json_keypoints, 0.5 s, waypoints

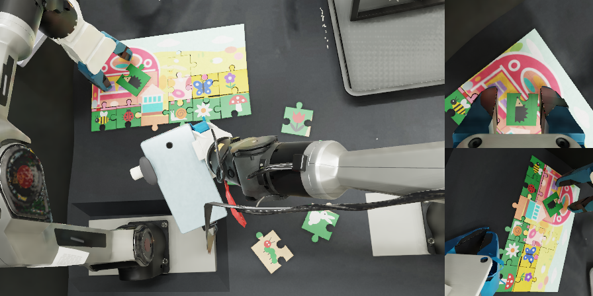R 176 149 28, 35 49 -80, 84 21 50, 0. L 342 295 29, 11 8 -99, 77 -63 3, 57. Camera 1 0 703, 23 14 -96, -9 -98 -16
{"right": {"points": [134.7, 89.8, 123.5, 168.0, 146.9, 22.8, 184.9, 151.0, 32.8]}, "left": {"points": [329.6, 284.8, 147.5, 371.7, 270.4, 29.7, 312.6, 318.9, 27.4]}}

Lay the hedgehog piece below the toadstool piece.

{"right": {"points": [134.7, 89.6, 122.3, 168.0, 146.3, 21.5, 184.9, 150.5, 31.4]}, "left": {"points": [334.4, 277.1, 134.7, 368.8, 258.8, 14.8, 311.0, 309.7, 15.2]}}
